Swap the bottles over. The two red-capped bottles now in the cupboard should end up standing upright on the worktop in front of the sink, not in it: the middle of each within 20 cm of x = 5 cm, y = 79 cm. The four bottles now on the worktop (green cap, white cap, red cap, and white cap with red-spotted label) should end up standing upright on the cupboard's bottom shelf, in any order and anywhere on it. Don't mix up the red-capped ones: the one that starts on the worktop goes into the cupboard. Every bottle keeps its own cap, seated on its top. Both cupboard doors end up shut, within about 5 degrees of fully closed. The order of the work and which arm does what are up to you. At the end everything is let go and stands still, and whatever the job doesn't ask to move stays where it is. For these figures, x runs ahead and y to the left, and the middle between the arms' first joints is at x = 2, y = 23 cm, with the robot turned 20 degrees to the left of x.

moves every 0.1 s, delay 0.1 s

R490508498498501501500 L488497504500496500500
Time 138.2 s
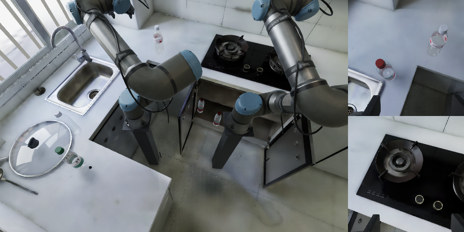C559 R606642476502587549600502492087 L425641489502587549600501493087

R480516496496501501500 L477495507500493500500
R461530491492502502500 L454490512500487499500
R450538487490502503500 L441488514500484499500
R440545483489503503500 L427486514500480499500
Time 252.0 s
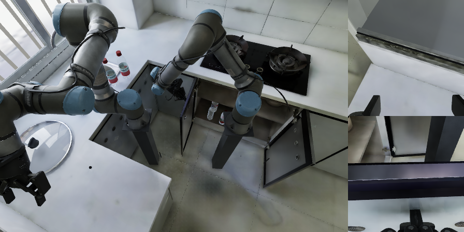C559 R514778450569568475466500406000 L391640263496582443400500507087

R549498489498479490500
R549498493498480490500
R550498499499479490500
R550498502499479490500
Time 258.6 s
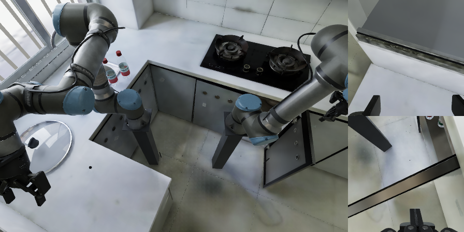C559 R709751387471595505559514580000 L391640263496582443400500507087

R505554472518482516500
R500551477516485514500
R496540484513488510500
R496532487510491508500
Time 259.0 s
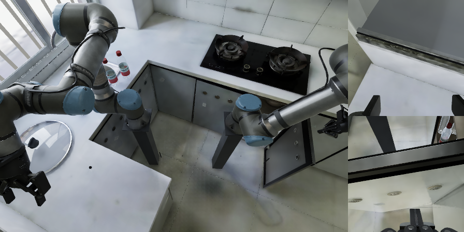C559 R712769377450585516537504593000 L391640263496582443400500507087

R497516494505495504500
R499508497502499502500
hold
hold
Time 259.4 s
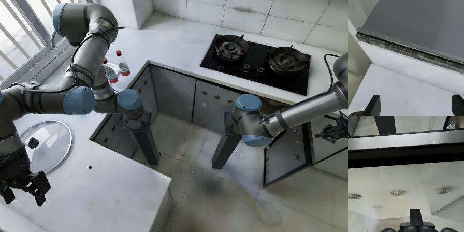C559 R711775374445581518532500595000 L391640263496582443400500507087

hold
hold
R491501503
R482501506
R477500507
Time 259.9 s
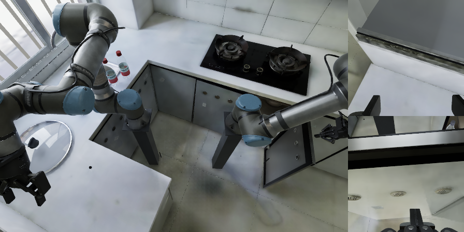C559 R709776375445581519532500595000 L391640263496582443400500507087

R479498507500499500500
R483498506
R485498506
R489499504
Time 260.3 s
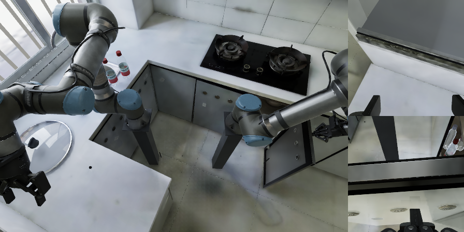C559 R702776377444581518532500595000 L391640263496582443400500507087

R490499503
R491499502500503499500
R491499503500505499500
R487499504500508499500
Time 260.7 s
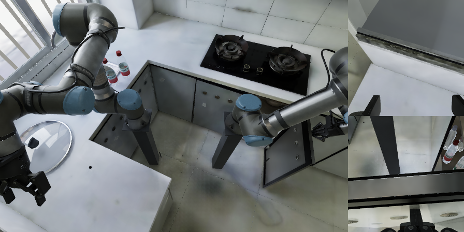C559 R698776378445581519533500594000 L391640263496582443400500507087

R485499504500510499500
R480498506500514499500
R478498508500517499500
R474498512499520499500
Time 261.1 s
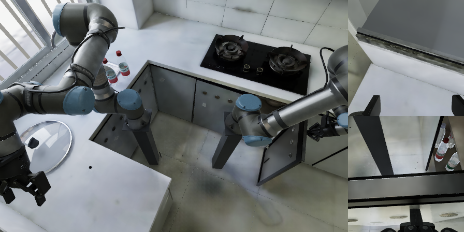C559 R692776380449582527547500588000 L391640263496582443400500507087

R472499514499523499500
R469499519499526499500
R468499523499528498500
R469499529499530499500
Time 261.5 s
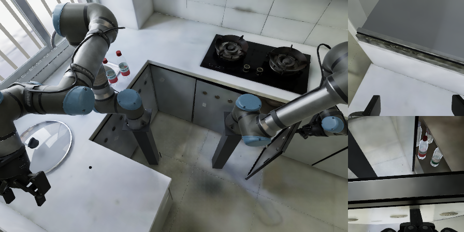C559 R681776385461583540571500570000 L391640263496582443400500507087

R470499533499531500500
R475499535501531501500
R478498536503529501500
R483499535505526501500
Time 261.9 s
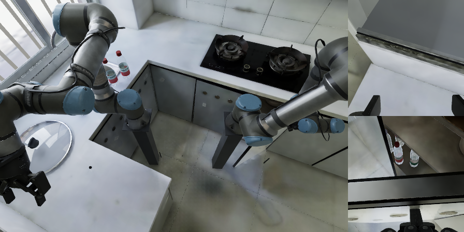C559 R671776397479583551593500538000 L391640263496582443400500507087

R485499535506523502500
R489500533508519502500
R492499533509517501500
R495500529510514501500
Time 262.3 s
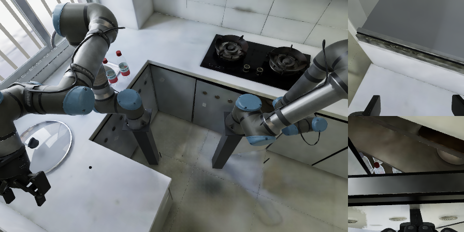C559 R666775410494578562600500509000 L391640263496582443400500507087

R496499527510512501500
R498500523510508500500
R499500521509506500500
R500500518508505500500
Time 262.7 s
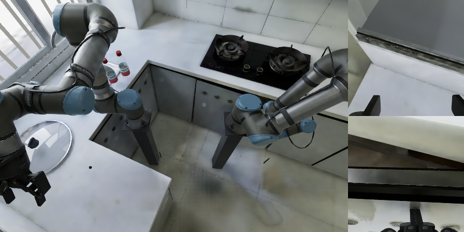C559 R665775419504569572600500495000 L391640263496582443400500507087

R501499517508504500500
R501499515507503499500
R502499514507502499500
R501500512506502499500
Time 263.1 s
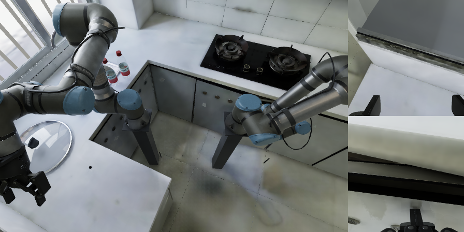C559 R665775425508562578600500490000 L391640263496582443400500507087

R502500511505502499500
R501500509504501500500
R501499507
R500499504
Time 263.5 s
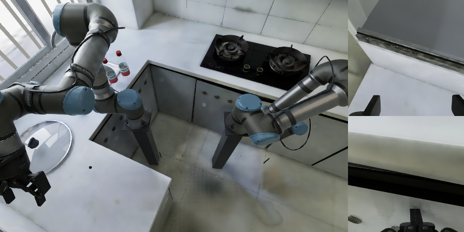C559 R666775429510557581599500488000 L391640263496582443400500507087

R500500501
hold
hold
hold
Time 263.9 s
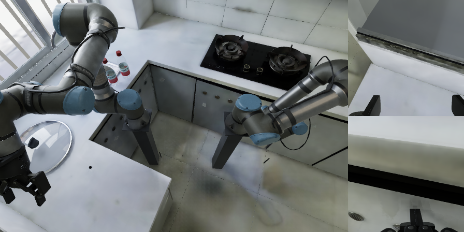C559 R666775429509557582599501488000 L391640263496582443400500507087

hold
R502496490500500499540
R503493480500500499540
R507488475498500500540
R510487477496500501540
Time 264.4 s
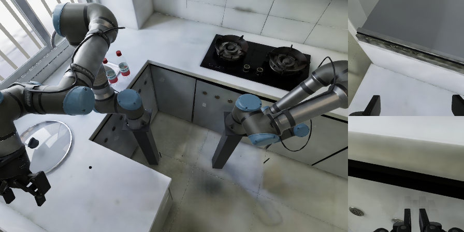C559 R667774425510557582599500488020 L391640263496582443400500507087

R513485480494499500540
R514486482493499500540
R514486484492498500535
R515486484492499501522
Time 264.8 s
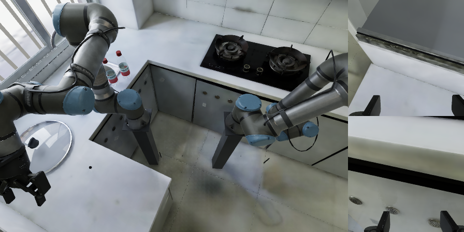C559 R671769418508563577599500489072 L391640263496582443400500507087

R516485483492499500509
R517484482491499500500
R517483481491498500500
R518483481490498501500
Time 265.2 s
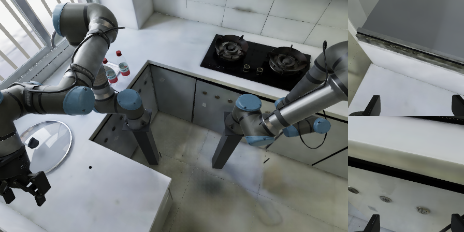C559 R677764411506571570600500491088 L391640263496582443400500507087

R515486484492499501500
R512488487493499500500
R506494493497499500500
R504496497
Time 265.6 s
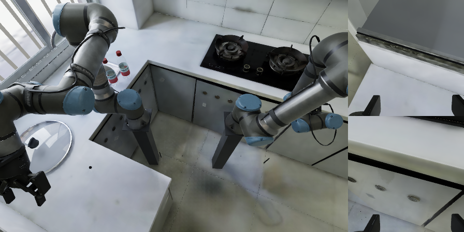C559 R682759406504578563600501493088 L391640263496582443400500507087

hold
hold
hold
hold
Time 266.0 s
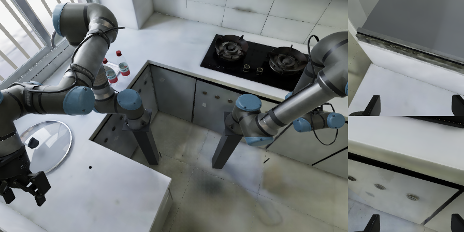C559 R682759406504578562600501493088 L391640263496582443400500507087

hold
hold
hold
hold
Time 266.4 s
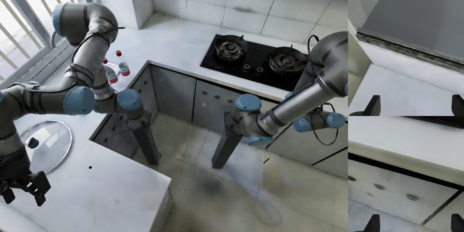C559 R682758406504578562600500493088 L391640263496582443400500507087

hold
hold
hold
hold
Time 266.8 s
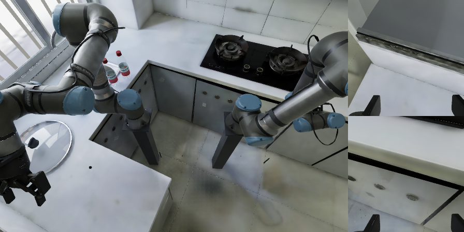C559 R682758406504578562600500493088 L391640263496582443400500507087

hold
hold
hold
hold
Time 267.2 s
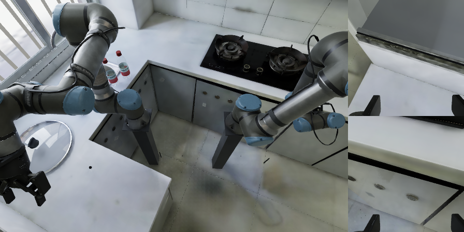C559 R682758406504578562600500493088 L391640263496582443400500507087

done
